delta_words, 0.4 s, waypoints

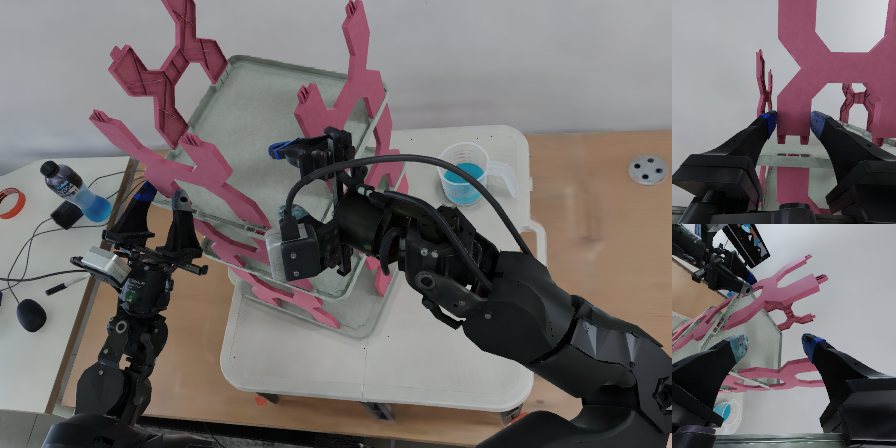R -179 498 336, -81 14 58, 14 -90 41, 66. L -358 574 398, 35 -51 79, 91 0 -41, 41. Camera 993, -20 86 48, 97 23 0

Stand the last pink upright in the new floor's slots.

R right 1 away 2 tipaway 0 open 1 L right 2 down 2 near 1 tipaway 0 close 41
